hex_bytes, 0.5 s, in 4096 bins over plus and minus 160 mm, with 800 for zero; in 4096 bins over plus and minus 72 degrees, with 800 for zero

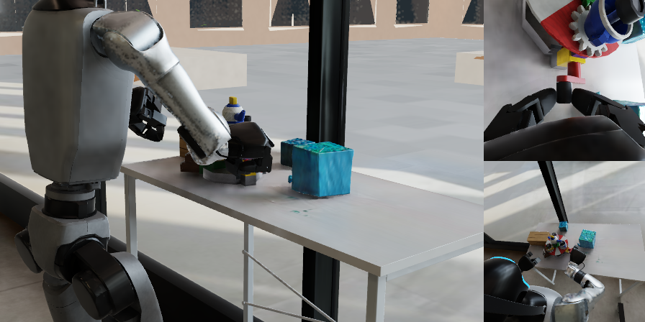R 26 320 1336, 15 74 65, 76 -51 40, 16, tips -24 68 123, -23 90 116, -53 38 50. L -172 282 1462, 62 74 28, 71 -36 -61, 0, tips 18 81 117, 19 85 120, 50 39 48. Camera 372, 0 22 97, 100 -1 0

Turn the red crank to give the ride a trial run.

7C97BF85D800800800FFF800800800800800800800800800800800800800800800FFF800800800800800800800800800
